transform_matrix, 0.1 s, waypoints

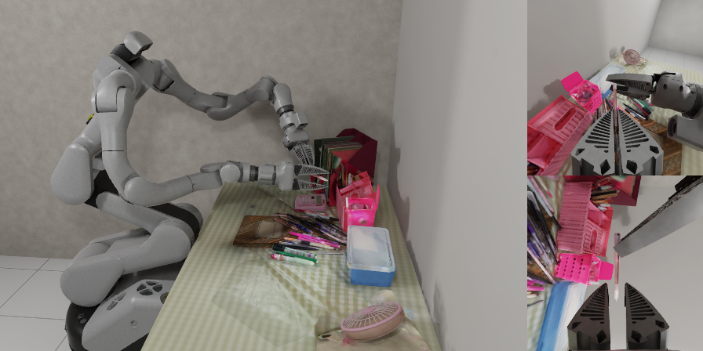R 674 -40 242, 98 17 -11, 8 17 98, 38. L 620 40 245, 38 -60 -71, -85 -53 -1, 7. Camera 634 -1767 880, -9 93 -34, 99 10 0
right matrix: -0.183 0.080 0.980 0.674 0.972 0.167 0.167 -0.040 -0.151 0.983 -0.108 0.242; gripper: 0.038
left matrix: 0.368 -0.851 0.375 0.620 -0.605 -0.526 -0.597 0.040 0.706 -0.007 -0.709 0.245; gripper: 0.007

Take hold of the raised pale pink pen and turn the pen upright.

right matrix: -0.183 0.080 0.980 0.674 0.972 0.167 0.168 -0.040 -0.150 0.983 -0.108 0.242; gripper: 0.000
left matrix: 0.369 -0.851 0.374 0.619 -0.606 -0.525 -0.597 0.040 0.705 -0.006 -0.710 0.245; gripper: 0.000
